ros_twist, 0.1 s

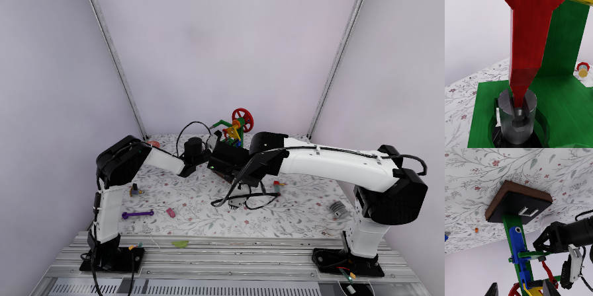R 195 -38 249, 66 8 -75, 14 97 22, 36. L 435 5 163, 61 -78 -13, -79 -62 1, 20. Camera -176 4 666, 77 2 -64, 1 -100 -2

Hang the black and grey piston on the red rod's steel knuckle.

right_twist: {linear: {x: 0.000, y: 0.000, z: 0.000}, angular: {x: 0.00, y: 0.00, z: 0.00}}
right_gripper: {position: 0.037}
left_twist: {linear: {x: -0.013, y: 0.015, z: -0.004}, angular: {x: 0.08, y: 0.06, z: 0.00}}
left_gripper: {position: 0.000}
